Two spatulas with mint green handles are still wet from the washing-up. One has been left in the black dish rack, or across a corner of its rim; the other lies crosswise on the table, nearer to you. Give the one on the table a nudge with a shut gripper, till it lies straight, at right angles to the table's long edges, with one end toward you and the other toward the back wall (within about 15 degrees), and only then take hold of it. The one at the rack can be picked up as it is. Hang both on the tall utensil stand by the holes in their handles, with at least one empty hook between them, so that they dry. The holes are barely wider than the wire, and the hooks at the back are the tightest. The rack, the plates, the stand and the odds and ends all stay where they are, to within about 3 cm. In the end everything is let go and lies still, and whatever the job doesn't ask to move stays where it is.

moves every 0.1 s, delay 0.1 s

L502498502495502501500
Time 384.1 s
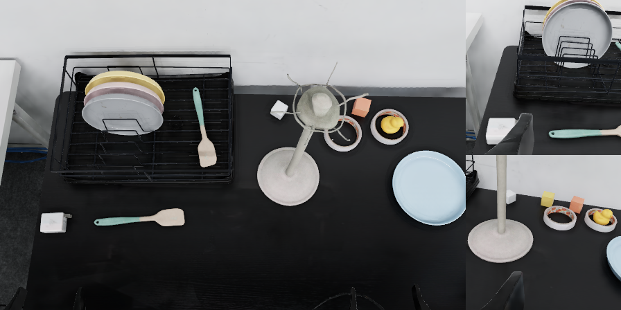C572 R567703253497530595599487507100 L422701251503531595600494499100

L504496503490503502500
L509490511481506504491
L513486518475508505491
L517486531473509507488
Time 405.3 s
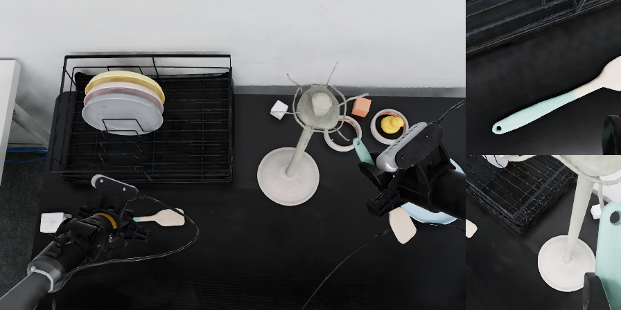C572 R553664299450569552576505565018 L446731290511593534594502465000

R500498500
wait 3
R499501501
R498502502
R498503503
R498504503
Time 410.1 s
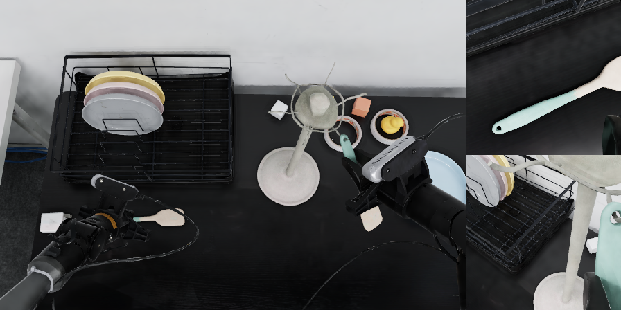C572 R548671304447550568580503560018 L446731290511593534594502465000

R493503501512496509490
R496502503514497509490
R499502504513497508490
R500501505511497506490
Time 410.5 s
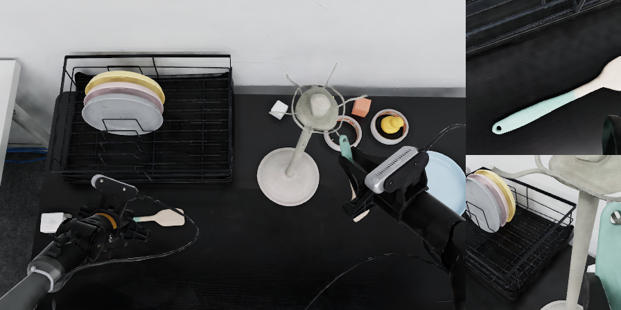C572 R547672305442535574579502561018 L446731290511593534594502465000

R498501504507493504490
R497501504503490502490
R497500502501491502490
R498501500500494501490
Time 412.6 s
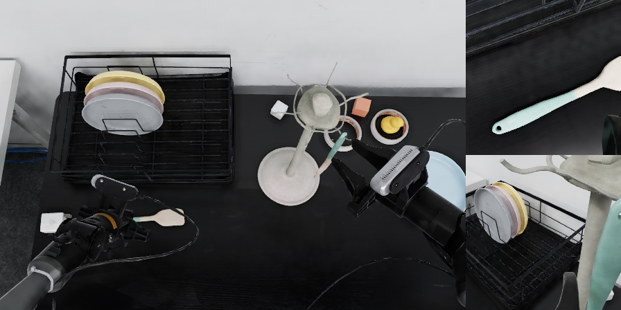C572 R546673306434530569573502569041 L446731290511593534594502465000

R501498501
R501498501
R508497495501504500500
R514496489501506500500
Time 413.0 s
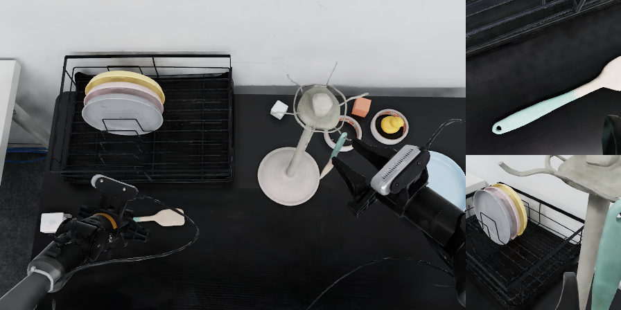C572 R546673306435529570573502568041 L446731290511593534594502465000

R523496478501510500500
R531496472502513499500
R527497474502512499500
R520499480501509499500
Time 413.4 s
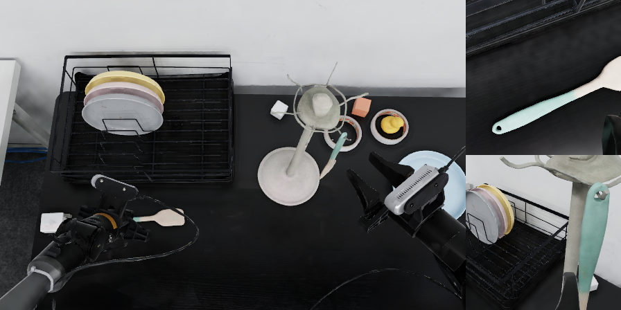C572 R554671298444528578581499559041 L446731290511593534594502465000

R511500489500505500500
R506501495
R502501498
R501502498
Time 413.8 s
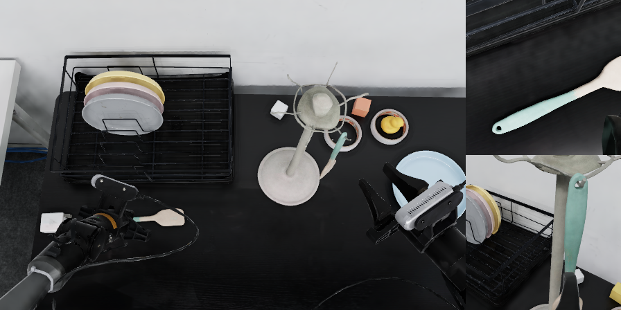C572 R557670296447527580583498555041 L446731290511593534594502465000

R501502498
R501502499
hold
hold
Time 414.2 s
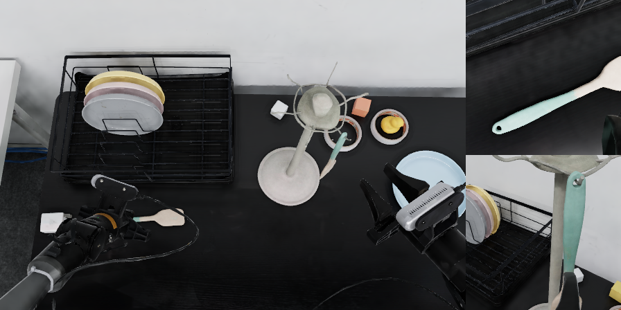C572 R557671296448527581584499555041 L446731290511593534594502465000

hold
L499502501500505503500
L497504502500511505500
L493507504500524511500
L490511505500535516500
L488514506500543519500
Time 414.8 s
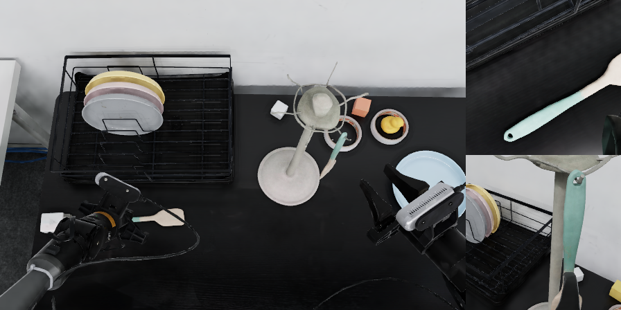C572 R557671296447528581584499555041 L444733291508594532580513442000

L487516506499546520500
L486517506499548520500
L486517505498549520500
L486516504497550519500
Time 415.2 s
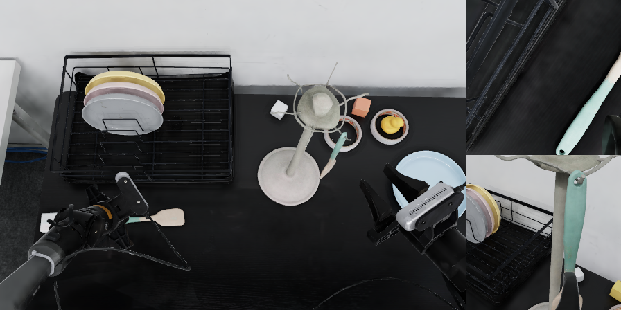C572 R557671296447528580583499555041 L440737293505596529542524413000

L485516504497551519500
L484517504497551518500
L484517503496551517500
L484518503495551516500
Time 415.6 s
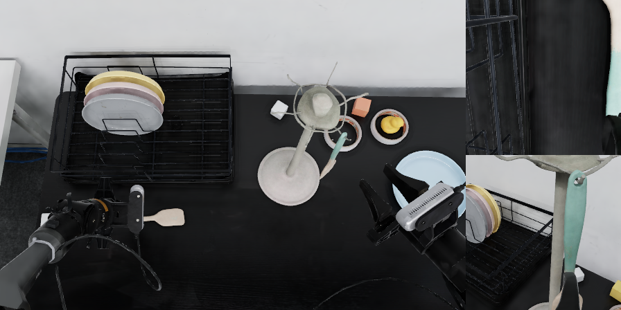C572 R557671296447528580583499555041 L436742295502597525484525404000

L484518502495552515500
L484517501495551514500
L484517500495550513500
L488521504495539510500
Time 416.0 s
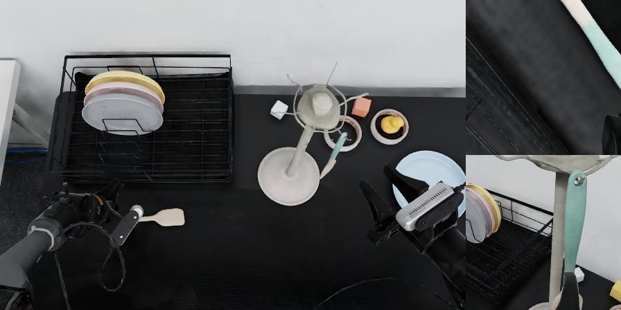C572 R557671296447528580583499555041 L431746297499598521432515428000

L491527508495530507500
L496530509496517504500
L498532509498508502500
L500525506
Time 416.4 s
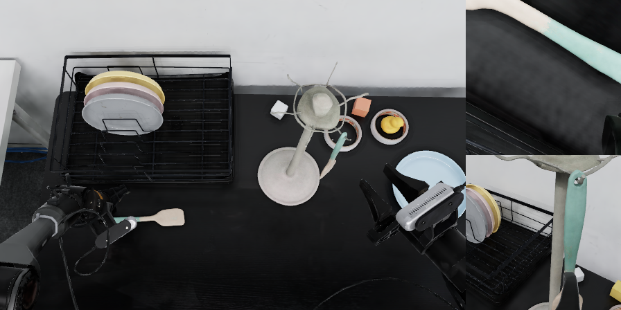C572 R557671296447528580583499555041 L429755299499599516415508447000

L500519505
L500514503
L500512502
L500510501
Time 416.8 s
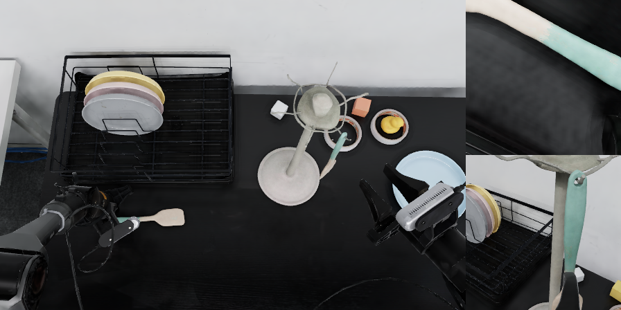C572 R557671296447528580583499555041 L429760300499599517415508447000

L500509500
L500507500
L500506500
L500506500
L500505500
L500506500
L500505500
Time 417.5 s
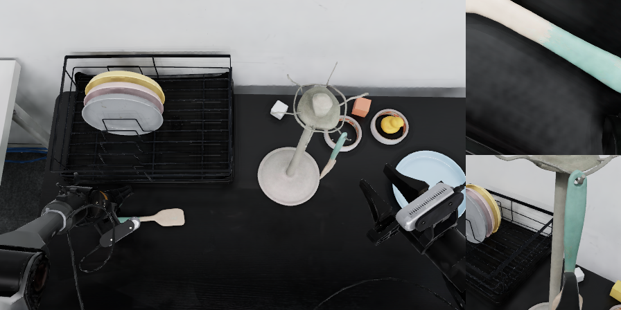C572 R557671296447528580583499555041 L429760300499598517415508447000

L500505499
L499505498
L499505498
L500505498
L500505498
L500505498
L500505498
L500502496
L500499495
L501499488498501501500
L502498482497501501500
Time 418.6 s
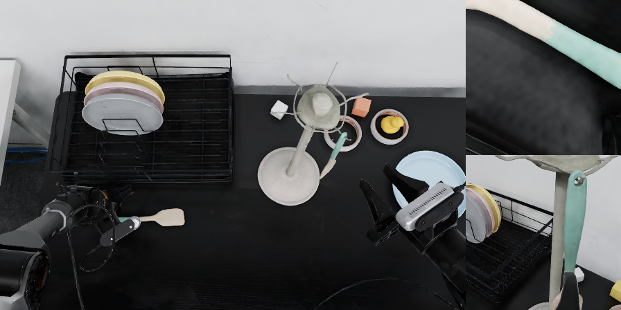C572 R557671296447528580583499555041 L429760301499598518415508447000

L502498475496500501500
L502499469494500501500
L504499467493501501500
L505498466494501500500
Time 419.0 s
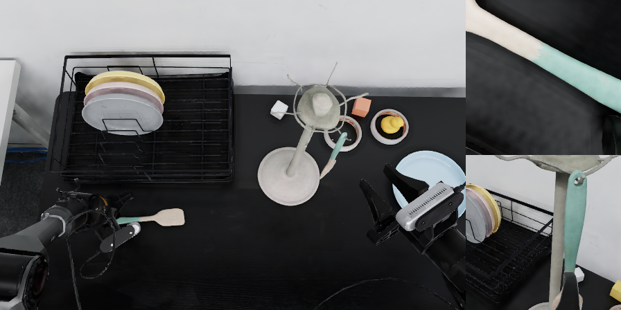C572 R557671296447528580583499555041 L429760295498599516416507447000

L506498466494501500500
L507498467494501501500
L510498468494501501500
L511498468494500500500
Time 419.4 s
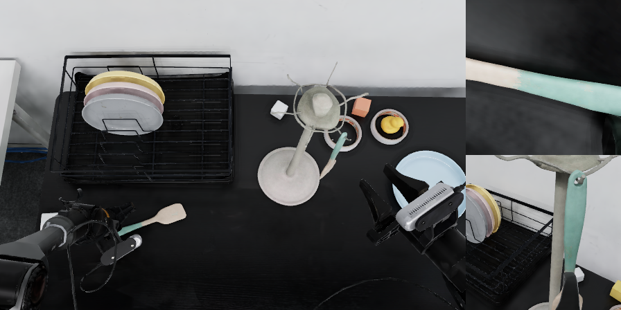C572 R557671296447528580583499555041 L431761288499599513416506447000

L512498469495501500500
L513498471495501500500
L515498472495500500500
L516497472495499500500
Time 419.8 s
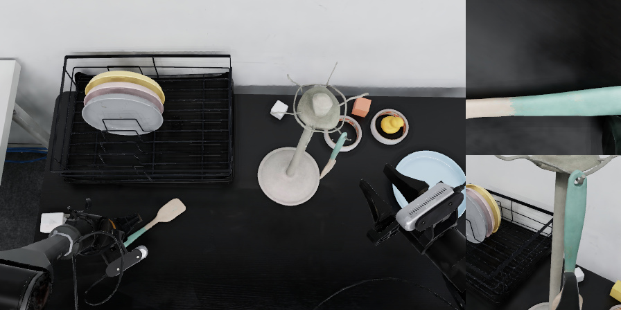C572 R557671296447528580583499555041 L436761282499599510415504448000

L517497473496499500500
L518497474497499500500
L519497477
L519497478
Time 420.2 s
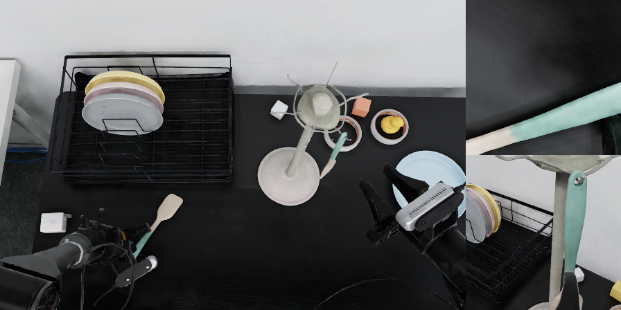C572 R557671296447528580583499555041 L441761276499600508415504447000

L520497480
L520496481
L520497483
L520496485498501500500
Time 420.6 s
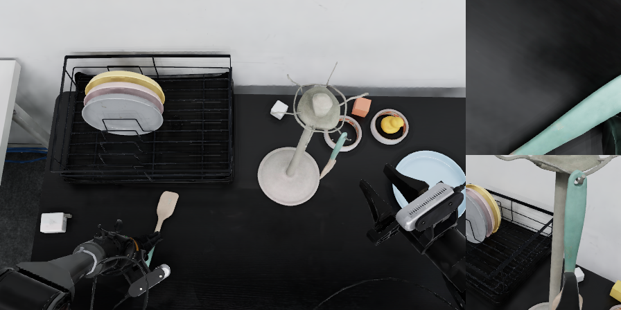C572 R557671296447528580583499555041 L449761272500600507416504446000

L519496487
L519496489
L520496491499499499500
L520496493
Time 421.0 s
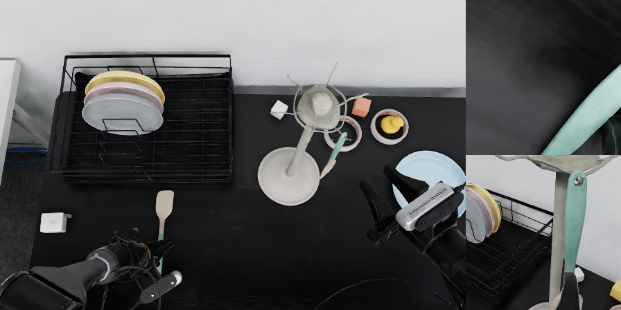C572 R557671296447528580583499555041 L455761269500600507415504448000

L517496494
L515496495
L509496495
L504496495
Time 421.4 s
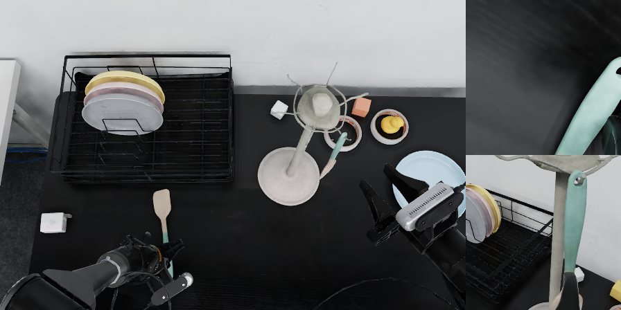C572 R557671296447528580583499555041 L460761269502600508415505447000

L500486496499500501514
L498477497499500501506
L501461502495511502514
L504451508492521502511
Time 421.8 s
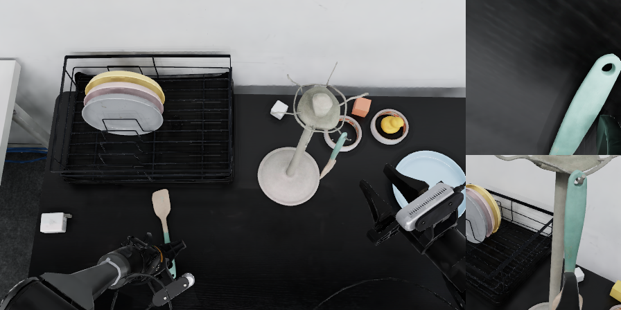C572 R557671296447528580583499555041 L461755269501600505413503452013

L508448509489530501526
L509449506487533500519
L507459501488527499516
L504468497491520498507
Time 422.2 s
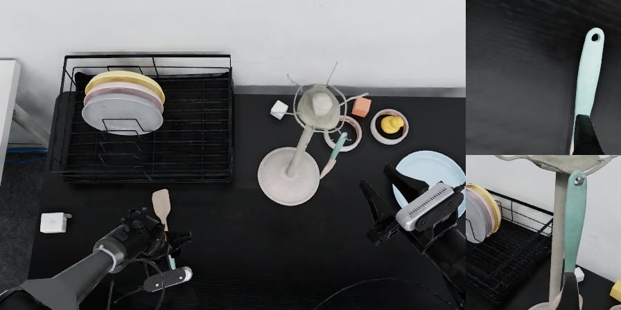C572 R557671296447528580583499555041 L464742273501600493402499482040

L501479495494510499500
L500486495497504499500
L500489496
L500490497
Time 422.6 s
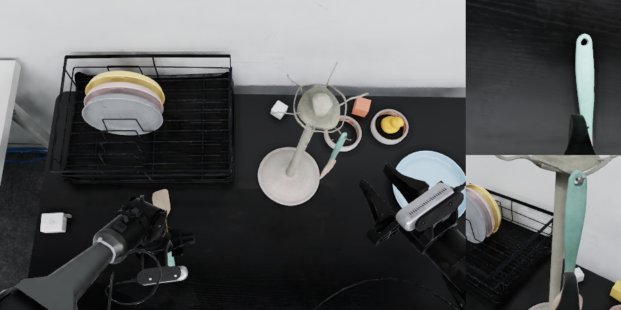C572 R557671296447528580583499555042 L464740273501599490401499488041

L499490497
L499490497
L500492498
L500495499
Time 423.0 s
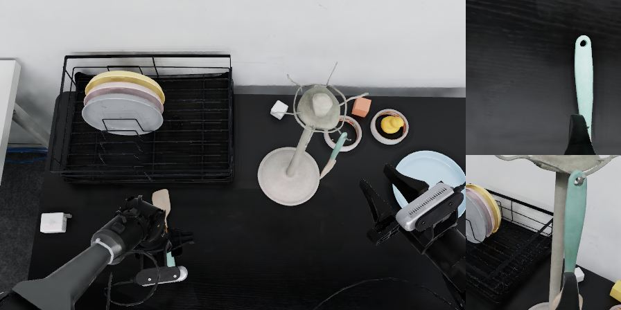C572 R557671296447528580583499555042 L464738272501599489401500488041

L500498500
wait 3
L500509501500498500500
L501518502500496500500
L501534503500493500500
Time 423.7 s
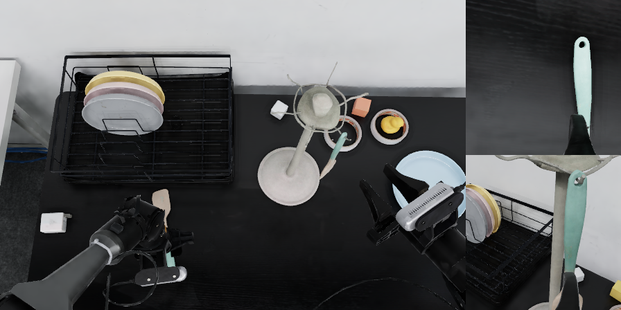C572 R557671296447528580583499555042 L464738272502599490401500487041

L500548502500491501500
L498551499499492501500
L498547496499494501500
L498538495499497501494
